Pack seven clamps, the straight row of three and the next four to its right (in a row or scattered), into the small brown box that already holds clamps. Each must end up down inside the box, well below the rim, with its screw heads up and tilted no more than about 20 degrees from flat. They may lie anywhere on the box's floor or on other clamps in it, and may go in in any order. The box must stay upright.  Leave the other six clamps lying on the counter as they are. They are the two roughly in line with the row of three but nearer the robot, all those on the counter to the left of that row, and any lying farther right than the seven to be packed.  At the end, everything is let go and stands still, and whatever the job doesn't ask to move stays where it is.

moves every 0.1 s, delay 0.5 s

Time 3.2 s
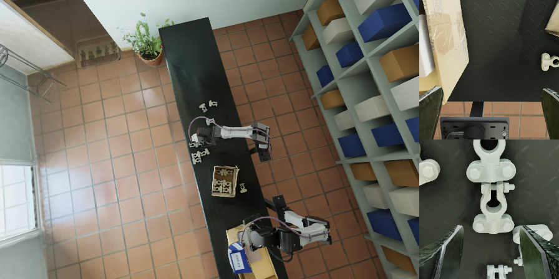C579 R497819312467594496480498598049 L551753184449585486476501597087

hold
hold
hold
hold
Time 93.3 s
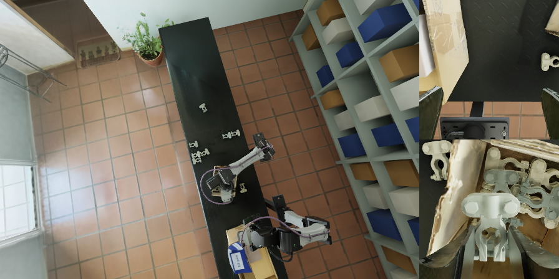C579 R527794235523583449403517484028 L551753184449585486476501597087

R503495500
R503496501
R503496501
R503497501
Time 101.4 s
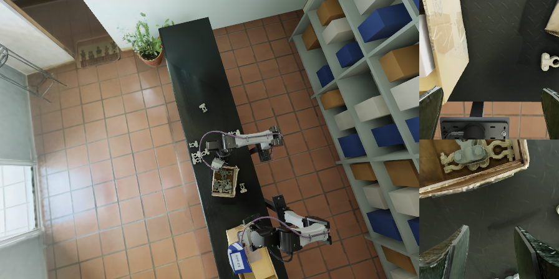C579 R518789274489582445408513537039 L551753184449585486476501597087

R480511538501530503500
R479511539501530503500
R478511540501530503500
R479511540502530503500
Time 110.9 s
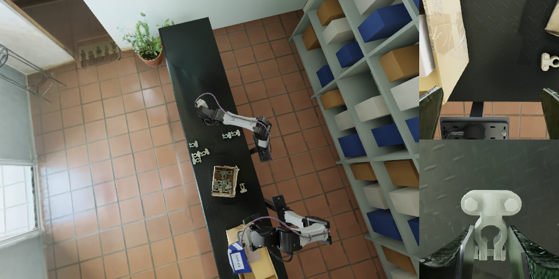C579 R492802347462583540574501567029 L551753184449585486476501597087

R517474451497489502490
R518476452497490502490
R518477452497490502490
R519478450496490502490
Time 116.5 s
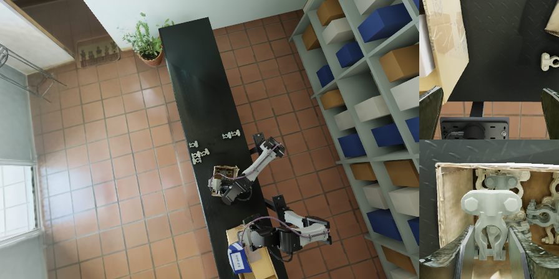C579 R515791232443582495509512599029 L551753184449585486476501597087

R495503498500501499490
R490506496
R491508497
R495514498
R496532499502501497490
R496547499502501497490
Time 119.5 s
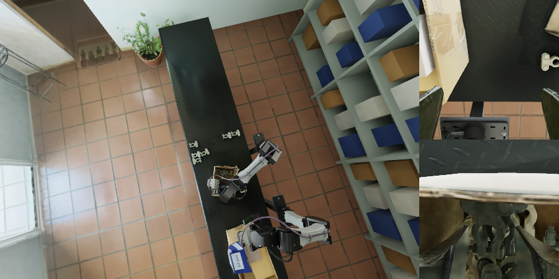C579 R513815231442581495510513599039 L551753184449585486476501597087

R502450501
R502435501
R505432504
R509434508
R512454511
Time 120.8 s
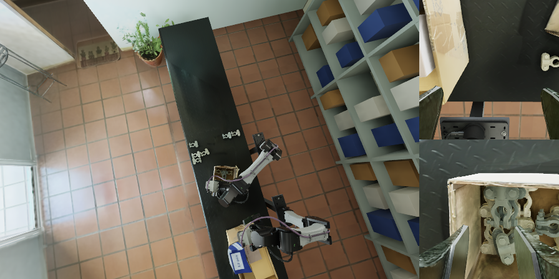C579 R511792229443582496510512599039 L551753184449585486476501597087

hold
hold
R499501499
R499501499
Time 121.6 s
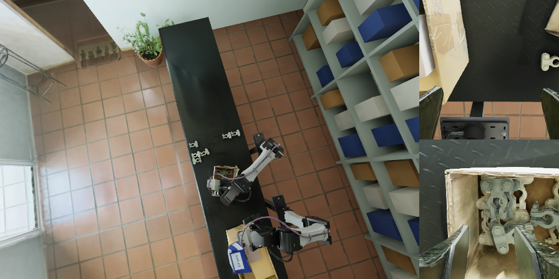C579 R513788231444582495509513599039 L551753184449585486476501597087

R499501499
hold
R491502512
R483502524
R482502526500500500500
R482503528500497499500
R483504528500494498500
R481504531500493497500
R480506533500492496500
R480507532500490496500
R480509529501489495500
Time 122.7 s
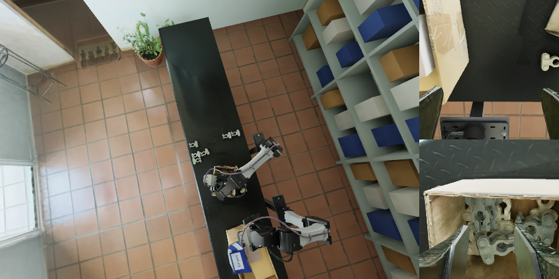C579 R508789238445583497512511599039 L551753184449585486476501597087

R479511528501488494500
R477513527502488494500
R479518527502488492500
R482522529503488490500
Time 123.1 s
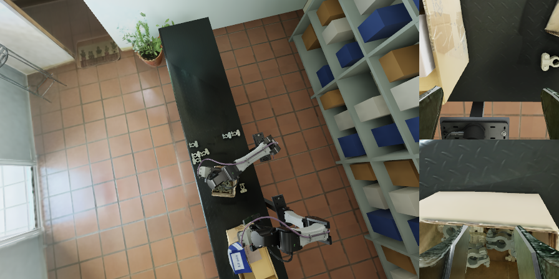C579 R501790251449586497510510599039 L551753184449585486476501597087

R483523530503488489500
R484524530503488489500
R486525530503488489500
R487527530503489489500
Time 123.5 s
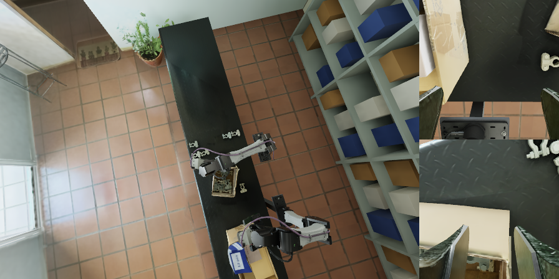C579 R491790264452587494503508600039 L551753184449585486476501597087

R488527529503489489500
R487530529503489488506
R488532529503489488506
R489533528503490488500
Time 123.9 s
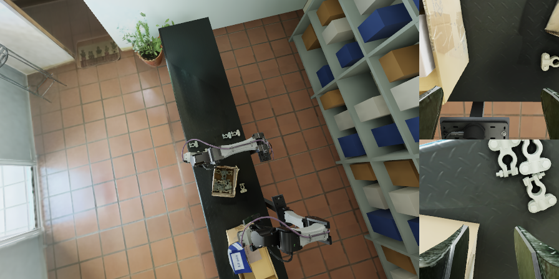C579 R484794274457590494496505600039 L551753184449585486476501597087

R492536528503491488500
R492536527502492489500
R493536525502493490500
R498530516501494491500
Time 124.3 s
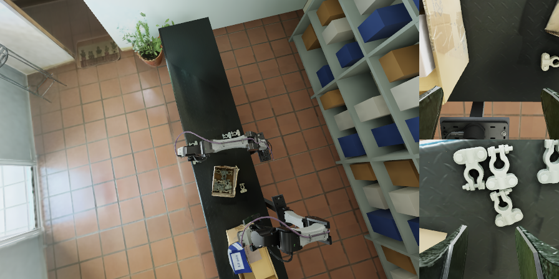C579 R477799285463593494489502599043 L551753184449585486476501597087

R500528512500495492505
R502526508499496493505
R500526508498497494500
R501527508498498494500
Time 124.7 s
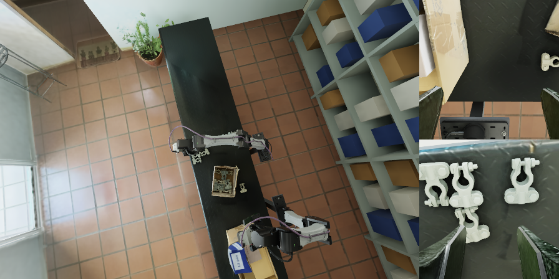C579 R470806295468595496483499599045 L551753184449585486476501597087

R500526506498499494500
R501524503498499495500
R500522502498499495500
R501521501498499495500
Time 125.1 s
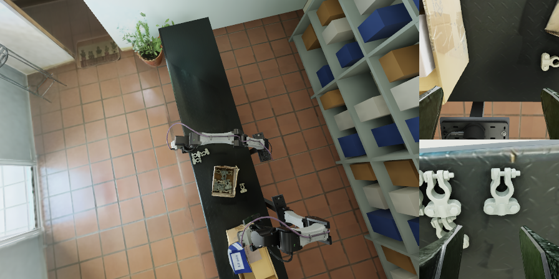C579 R467811301471596496480497598049 L551753184449585486476501597087

R501522502498499495500
R503522502498499495500
R504520501498499495500
R504518499498499495500
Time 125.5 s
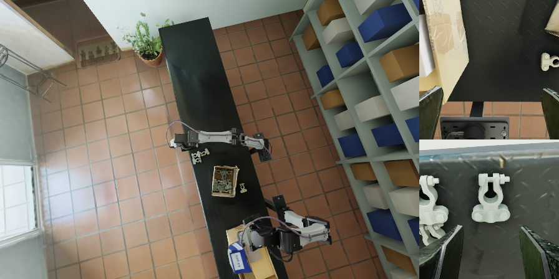C579 R466814304472596496479498598049 L551753184449585486476501597087

R505518497498499495500
R505517497498499495500
R505517497498499495500
R506517496498500495500
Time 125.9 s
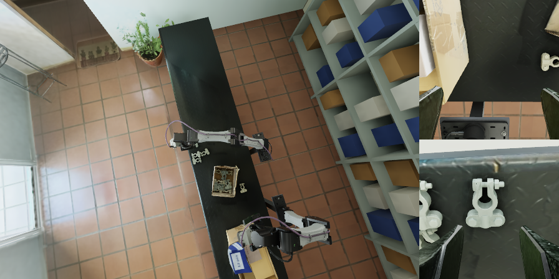C579 R465816305472596497479497598049 L551753184449585486476501597087

R505515497498500496500
R504509498499500497500
R503506498
R503505499
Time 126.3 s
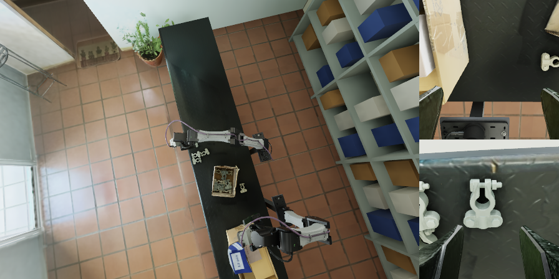C579 R464816306472596496478497598049 L551753184449585486476501597087

R503504499
R502502500
R502501500
R502501499
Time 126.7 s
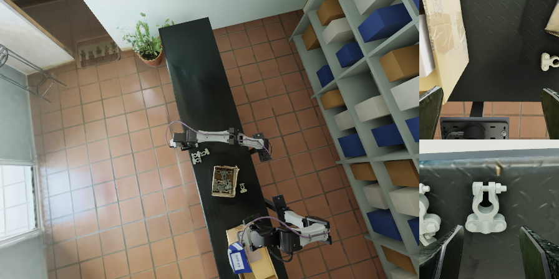C579 R465819305474597495478499597049 L551753184449585486476501597087

R502501500
R502501500
R502501500
R502501500
R502501500
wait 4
R502510498
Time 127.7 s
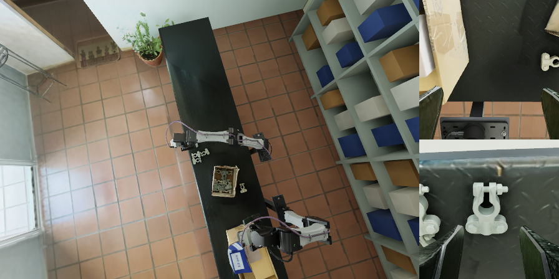C579 R465820305476597495478499597049 L551753184449585486476501597087

R505521497
R502524497
R489513498500501508500
R484508498500501509500
R484510498500501508500
R484510498499501507500
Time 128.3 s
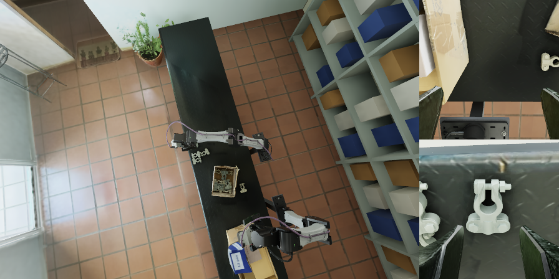C579 R469824305481598495478501597049 L551753184449585486476501597087

R484510498499501507500
R485510498499501507500
R485510497499501507500
R484510497499501506500
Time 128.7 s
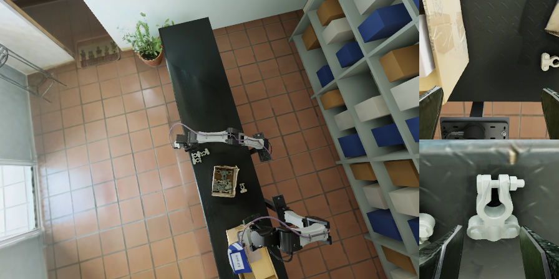C579 R472829305483598495478501597049 L551753184449585486476501597087

R484510497499501506500
R485510497499501506500
R485509497499501506500
R485510497499501506460
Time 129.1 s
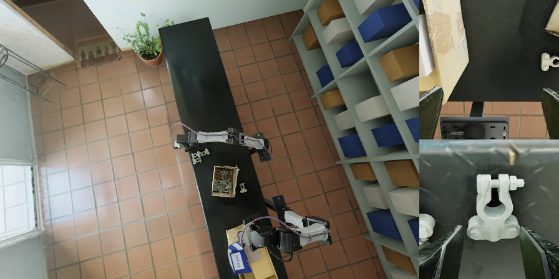C579 R472829305482598495478501597049 L551753184449585486476501597087

R485510497499501506460
R486510496499500505460
R486510496499500505460
R486510496499500505460
R486497497499501505490
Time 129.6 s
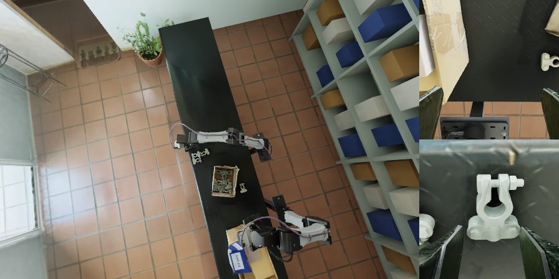C579 R471829305481598496478500598046 L551753184449585486476501597087

R486485498499501505490
R488466496499500505490
R490447494499500505490
R501430487499495505490
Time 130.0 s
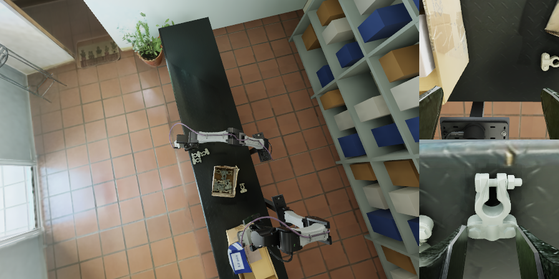C579 R471829305481598496478500598042 L551753184449585486476501597087

R516421480500490503490
R530426472500482501490
R525432478500484502490
R523425479500481506490
R525428479500478507490
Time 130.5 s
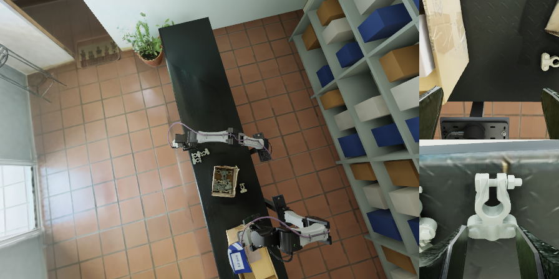C579 R468824305477597495478500598042 L551753184449585486476501597087

R530430476500474506490
R534433473500471506490
R538440470499470505490
R532453479499477503490
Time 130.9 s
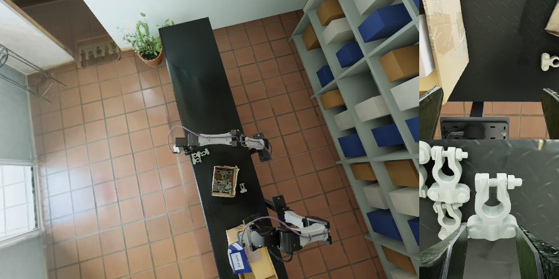C579 R473814297483598491466502594042 L551753184449585486476501597087

R532457480500478503490
R534459478500477504490
R531461483500481504490
R533458478499478505490
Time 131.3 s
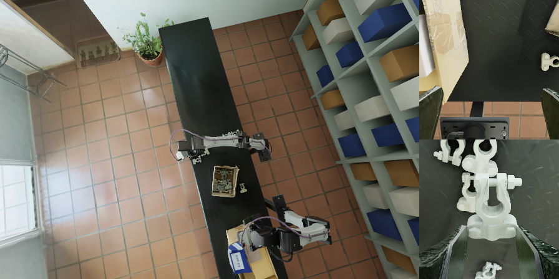C579 R479802290482598487446502584042 L551753184449585486476501597087

R534459476498477506490
R530464482499481505490
R533465479499479505490
R534466477498477505490
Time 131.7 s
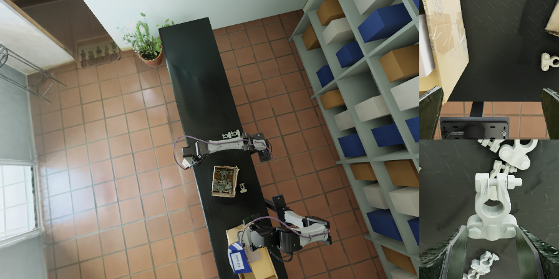C579 R488797281488598483428503569042 L551753184449585486476501597087

R530469483498481505490
R532470479498479505490
R534471477498478505490
R530473482498482505490
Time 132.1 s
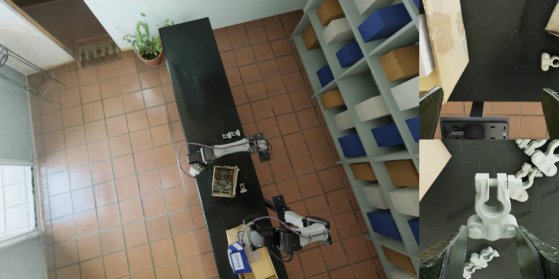C579 R495794274491598480416503554042 L551753184449585486476501597087

R531474479497482505490
R536477473495483504490
R542479465495482503490
R542479466493484499490
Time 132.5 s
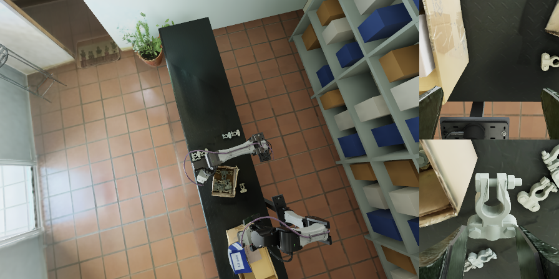C579 R502793267495598479408504539042 L551753184449585486476501597087

R547482461491487495490
R550484457487489493490
R552486454486490492490
R554487451484490489490
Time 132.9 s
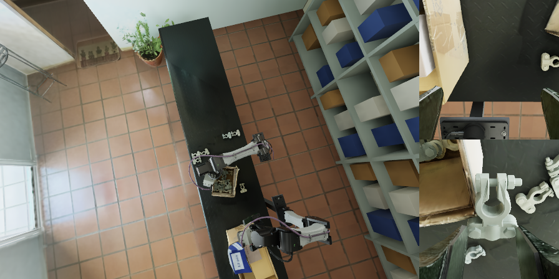C579 R505792265492598483403496526042 L551753184449585486476501597087

R554488450483491488490
R552489449481492487490
R552490448480492487490
R551490449480492486490
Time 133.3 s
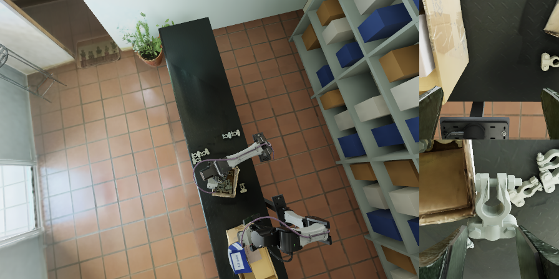C579 R507792264485599491402487518042 L551753184449585486476501597087

R551491448480492486490
R552492447479492485490
R551491447479492485490
R550491448478492485490
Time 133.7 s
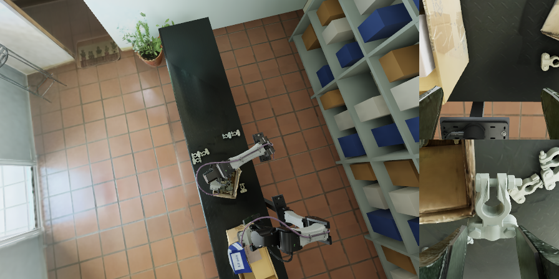C579 R509792263484599494402485516042 L551753184449585486476501597087

R551492447478492484490
R550492447478492484490
R550492448478492484490
R550492448478492484490
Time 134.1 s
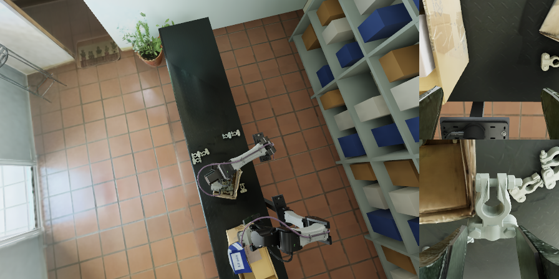C579 R510792263483598496403484515042 L551753184449585486476501597087

R550492448478492484490
R550492448478492484490
R549492448478492484490
R549492448478492484490
R549492448478492484490
R549492448478492484490
R549492448478492484490
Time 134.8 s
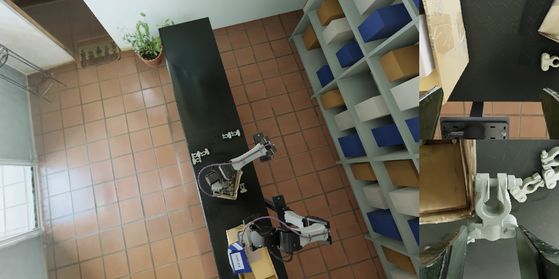C579 R510792263483598496403483515042 L551753184449585486476501597087

R549492448478492484490
R549492448478492484490
R549492448478492484490
R500500500500500500490
hold
R502500497
R503499497
R504496496
R504496496
R503496496
R500496503
R497496510
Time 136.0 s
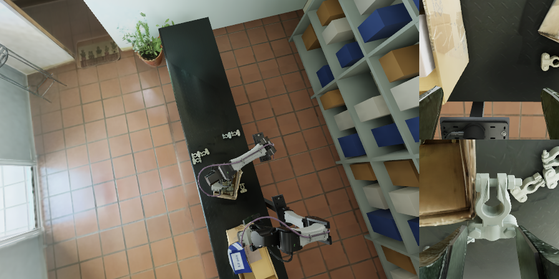C579 R510793263483599497403484515042 L551753184449585486476501597087

R492497524498500500490
R488498535498501500490
R485499547499508500490
R483497552499513502490
R487494537499510503490
R490497534499513503490
R491499533498516503490
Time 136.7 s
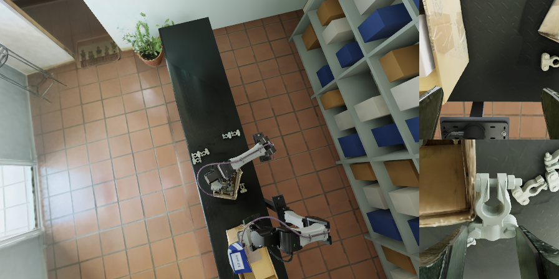C579 R510794264486599494402487516042 L551753184449585486476501597087

R492503538497521502490
R490504544497526503490
R489506542497527504490
R490508539497527504490
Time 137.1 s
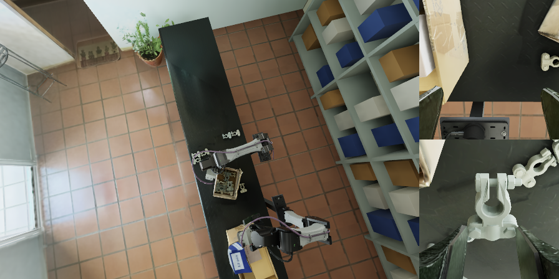C579 R507796277489599493405492529042 L551753184449585486476501597087

R490511536496527504490
R490513536496528505490
R491517535497528505490
R491520534497528506490
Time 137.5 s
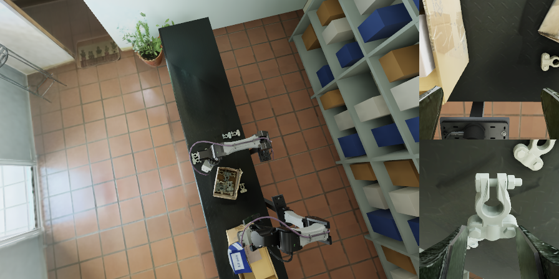C579 R507800287491599491412497548042 L551753184449585486476501597087

R489524532498524506490
R488528532499520507490
R487519524501513507490
R487523521502508506490
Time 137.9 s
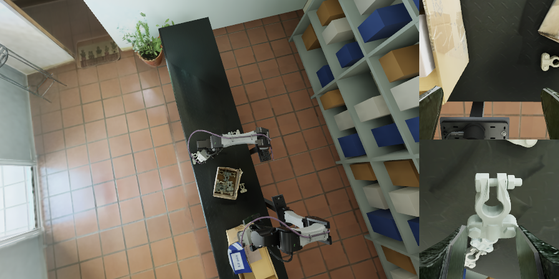C579 R507807298490599487430502572042 L551753184449585486476501597087

R487528519503504506490
R489530518503503505490
R490528517503503505490
R488515515504502506490
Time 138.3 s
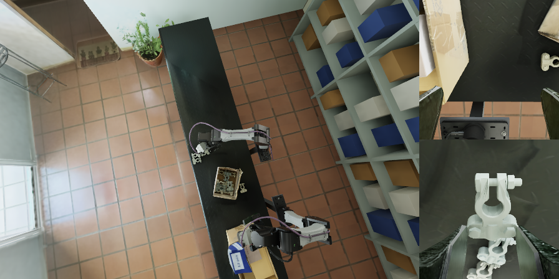C579 R508815304487598486445505584042 L551753184449585486476501597087

R487504513504501506490
R488498513504501506517
R489497513504501505517
R489497513504501505515
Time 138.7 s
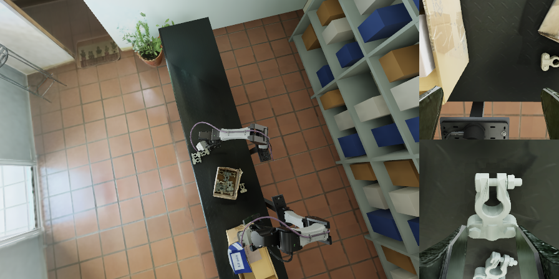C579 R508825306486598485449506586042 L551753184449585486476501597087

R491498514504502504500
R494498513504501503500
R496498510504501502500
R498498507503500501500
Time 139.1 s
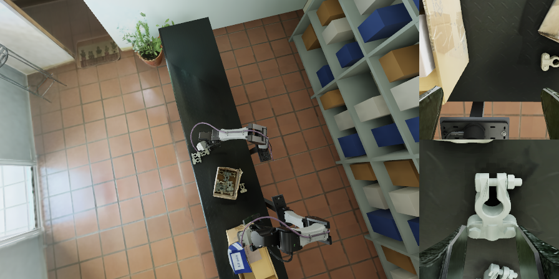C579 R507828306485598485449505586049 L551753184449585486476501597087

R498489505
R497480505
R489473501498500506491
R481467496494501511491
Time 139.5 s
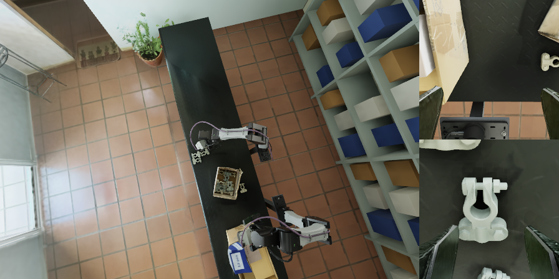C579 R505828308482597486450503587057 L551753184449585486476501597087

R488473494493501509494
R491476491494500507500
R493480491495500505500
R494482492495500504500
